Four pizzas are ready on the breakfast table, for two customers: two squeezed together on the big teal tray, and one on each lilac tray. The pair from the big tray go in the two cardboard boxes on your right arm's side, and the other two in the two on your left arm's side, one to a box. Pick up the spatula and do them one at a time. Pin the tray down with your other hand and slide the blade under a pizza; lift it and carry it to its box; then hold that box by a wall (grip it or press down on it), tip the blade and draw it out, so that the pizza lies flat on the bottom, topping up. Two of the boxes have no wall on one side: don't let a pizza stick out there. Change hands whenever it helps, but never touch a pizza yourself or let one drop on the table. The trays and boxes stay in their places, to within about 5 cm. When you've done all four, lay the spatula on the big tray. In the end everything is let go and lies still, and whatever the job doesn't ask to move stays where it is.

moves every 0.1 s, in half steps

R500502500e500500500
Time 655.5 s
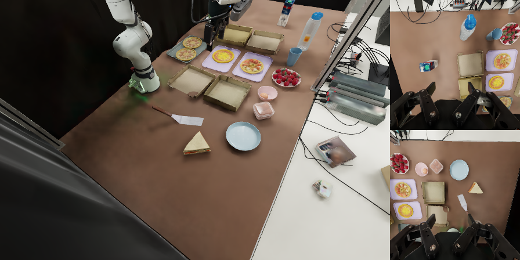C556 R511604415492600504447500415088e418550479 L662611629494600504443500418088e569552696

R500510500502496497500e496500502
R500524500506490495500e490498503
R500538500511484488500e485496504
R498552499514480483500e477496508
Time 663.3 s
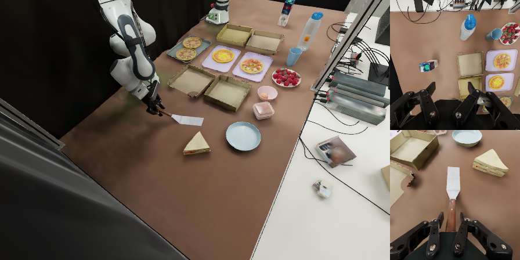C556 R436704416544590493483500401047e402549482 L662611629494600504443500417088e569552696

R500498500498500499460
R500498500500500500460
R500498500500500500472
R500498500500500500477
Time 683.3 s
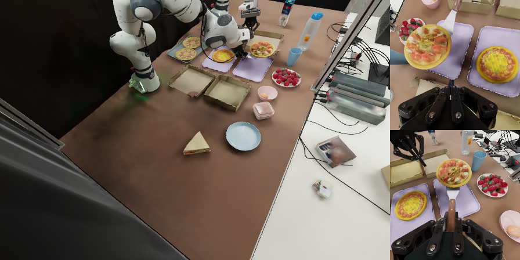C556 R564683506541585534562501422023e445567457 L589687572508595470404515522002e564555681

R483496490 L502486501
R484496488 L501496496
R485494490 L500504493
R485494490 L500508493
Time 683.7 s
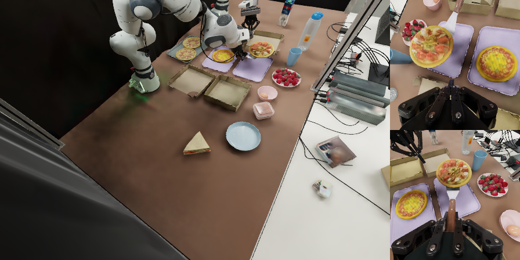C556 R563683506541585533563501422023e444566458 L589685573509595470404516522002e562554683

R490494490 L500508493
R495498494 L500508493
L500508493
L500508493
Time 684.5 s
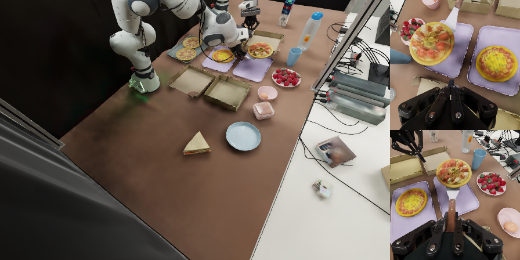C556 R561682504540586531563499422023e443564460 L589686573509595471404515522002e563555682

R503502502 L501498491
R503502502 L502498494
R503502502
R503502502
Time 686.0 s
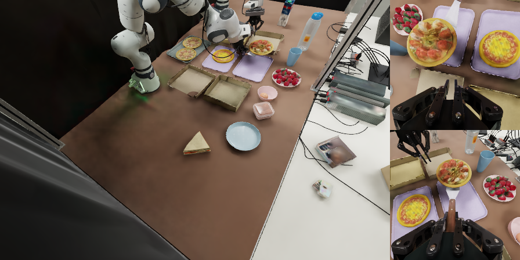C556 R567684519539587531562501421023e450566469 L598690586504597476405511528018e563554685

R552490589497510500490 L519490624516508499506
R551490588497510500490 L517490625516508499510
R549490586497510500490 L515492626516508499500
R546492587497510500490 L513494627516508499505
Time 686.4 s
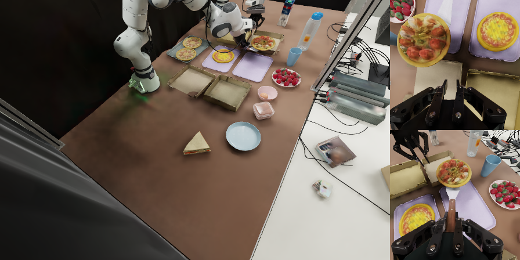C556 R572683533539587530559501419023e455567479 L602691600502598482406508533028e560552691

R545494589496510502490 L510496627516508499500
R542496589496508502490 L507496628516508499500
R542496589496508502490 L504496628516506499500
R542496589496508499490 L500494628514506500500
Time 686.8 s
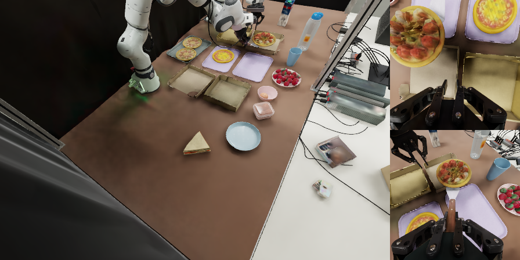C556 R575683547539588528556502417023e459569489 L604693615501599489407505537029e556550696

R542498589496508499490 L497494628514506500500
R539498589496508499490 L495500621514506500500
R538496591494508501490 L492510615516506499500
R536496587494508501490 L490520593513506499500
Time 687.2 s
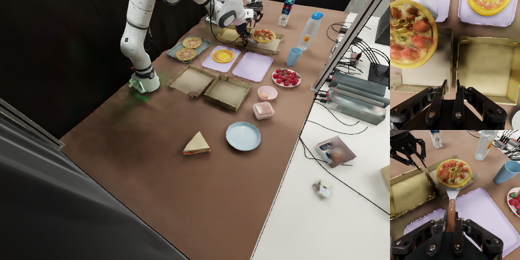C556 R578683560538588527555502416023e461572497 L605695627499600494408502540029e553550700

R534494576493508500490 L491526575511506498500
R533494560494506498490 L495524558510506497500
R532494545494506498490 L500520542508504496500
R530494534494506498490 L504516530505504496500
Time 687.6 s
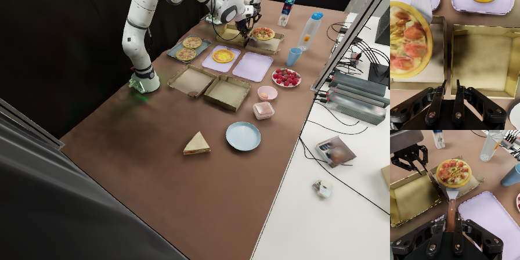C556 R579684572536590526553503415023e463576504 L603699635499600498409500542029e553550700

R529494525494506498490 L504516522505502496500
R527494521494506498490 L502516518
R524492515495506497490 L502514518
R524492515494506498490 L501512516
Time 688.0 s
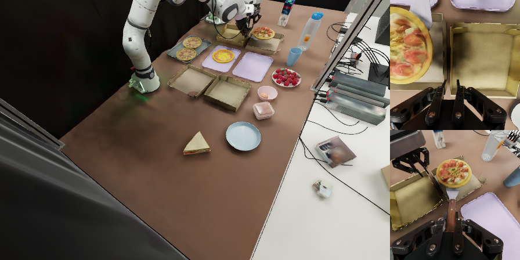C556 R580684576536590525552503415023e464578506 L603700635499600498410500543029e554550699

R522492513492504497490 L501508516
R522492513492504497490 L501506516
R522492513492504497490 L501506516
R521494508494504498490 L501504516
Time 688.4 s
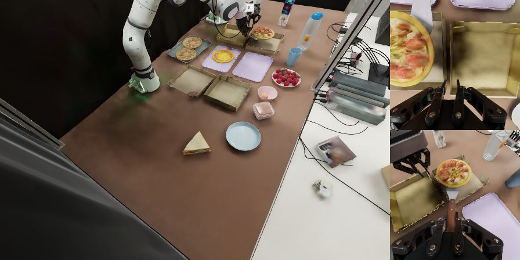C556 R580684578535591524552503415023e465579508 L603701636499600499410500543029e554550699

R522494503494504498490 L501504513
R523492499493504495490 L499504509
R521492498493506495490 L499502504
R518490498493504495490
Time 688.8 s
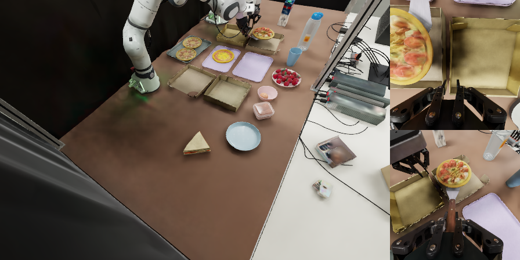C556 R581685579534591523552502415023e465580509 L604702638500600500410500543029e554550699

R518490498493504495490
R516490499496504495490
R510494500
R506498499
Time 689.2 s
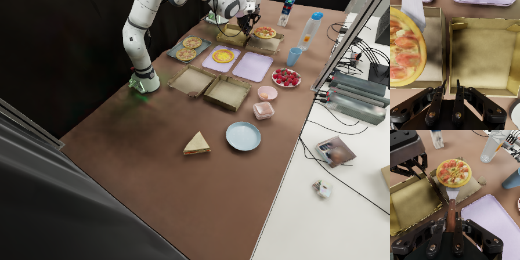C556 R583683579536591521551500414023e465581510 L603702637500600500410500543029e554550699

hold
hold
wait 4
L500498500500496500500
L503498500500492500500
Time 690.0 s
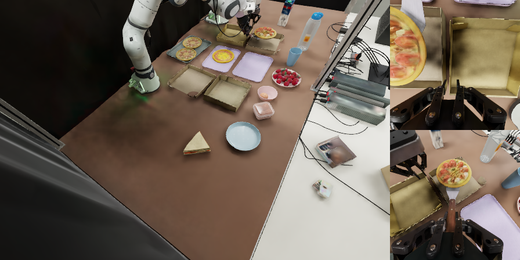C556 R583684579536591521550499414023e465581510 L603702637500600500409500542029e554550699

R500502500499500502490 L507498500500480500500
L510498500500470500500
R502504501 L516498499500460500500
R502506501499500504490 L517500497500454500500
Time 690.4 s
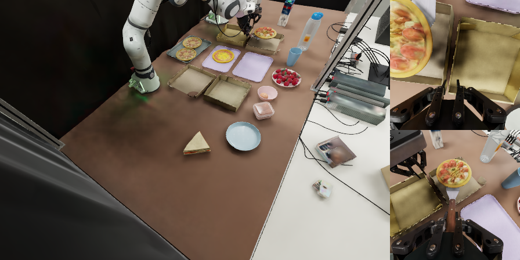C556 R583684579537591521550499414023e466581510 L605702638500600500404500527029e555550699

R502508501 L520500497500448500500
R500508503 L521502495500446500500
R500508503498500506490 L521502495499446502500
R498508503498498506490 L522504493499446502500
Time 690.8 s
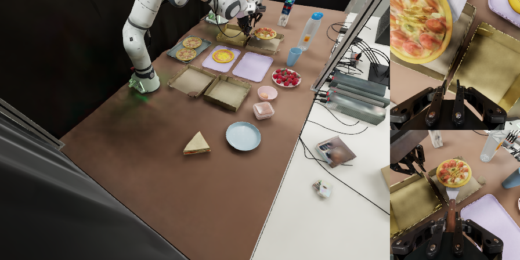C556 R584685579536591520550500413023e466582510 L607701639501600500400501503029e555550699

R499506504497498508490 L520506492500446503500
R498506506498498506490 L520508492500444503500
R498506506498498506490 L520510490500444503500
R497508508498498506490 L519510491500444503500
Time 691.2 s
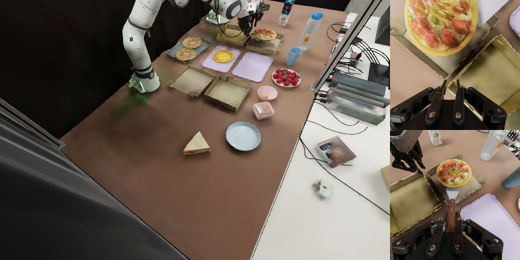C556 R584685579534592519550499413023e467583511 L610701639502600500405502470029e556550699

R498508506498498506490 L519510491499446504500
R498508506498498506490 L520510492499446504500
R498508506498498506490 L520510492499446504500
R498508506498498506490 L521510491500444503500
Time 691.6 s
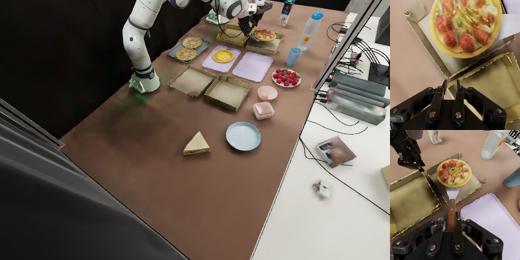C556 R585686579533593518550500413023e467584511 L613701639502600500417501444029e558550698

R500508507497498508490 L521510491500444503500
R500510507497498508490 L520510490500444503500
R503514510496498509490 L519510491499446504500
R506518512495498511490 L520510492499446504500
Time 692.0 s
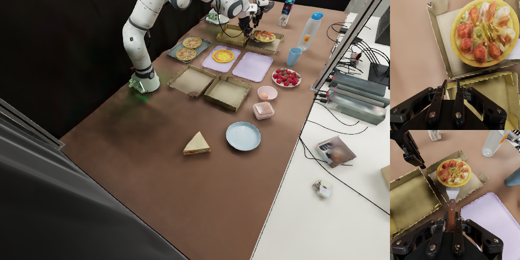C556 R585687579531593517550499413023e468585512 L615701639502600500434501425029e559551697

R506520512495498511490 L517518493499452504500
R511520513496498509490 L517524493500458503500
R509516511495498507490 L513538492500470503500
R507512507497496505490 L509552491499480504500
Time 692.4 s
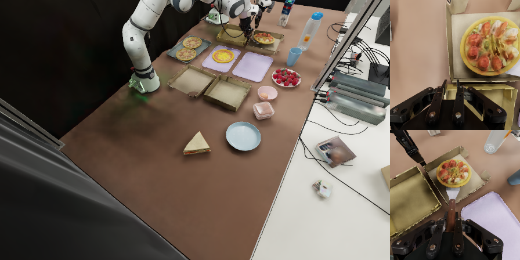C556 R586690581528595515549500413023e470589513 L618704639502600500454501411029e563551696

R505508506497496505490 L507558490499488504500
R502506504497496505490 L506560492501494506500
R502504504497496505490 L506550492
R502506504497496505490 L507538493
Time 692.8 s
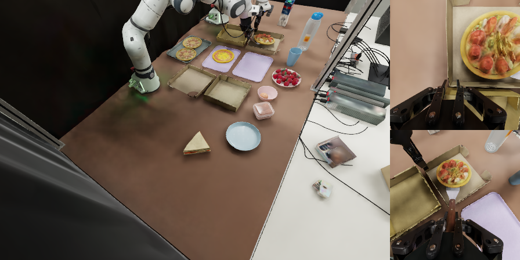C556 R587691581526595514549499413023e471591514 L617710639501600500457501410029e570553693

R500506503498496503490 L509524494
R500506503498496503490 L508514496
R500506503497496505490 L508508496500500500492
R500506503497496505490 L507506497500500500492
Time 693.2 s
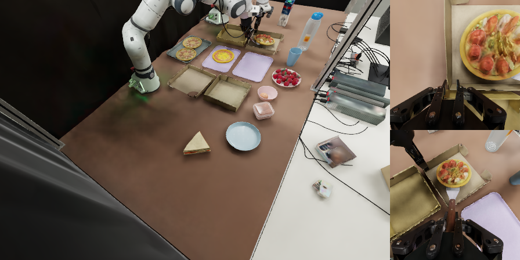C556 R587692581526596514549499413023e472593515 L618712638501600500457501410025e572554691

R498500503497496508490 L507508497500500500478
R494492501496496509490 L502508497499500502485
R485478494491496516490 L499506494499500502480
R475464490489496519490 L496504495499500502493
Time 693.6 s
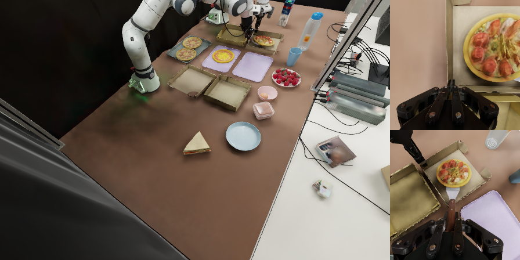C556 R587691580522597511549499413023e472594515 L619713638500600500457500410005e573555691

R462454485488496523490 L497500498500500500494
R452450481487494525490 L497500498
R440448477487494528490
R436444476489494529490
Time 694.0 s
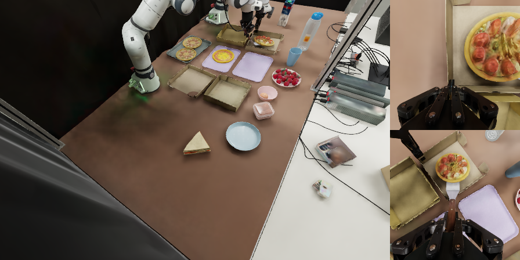C556 R584685577514599504548497412023e472593516 L619713638500600500457500410004e573555691

R435438478488494531490
R435432481488494533490
R436428484491494530490
R439428486495492528490
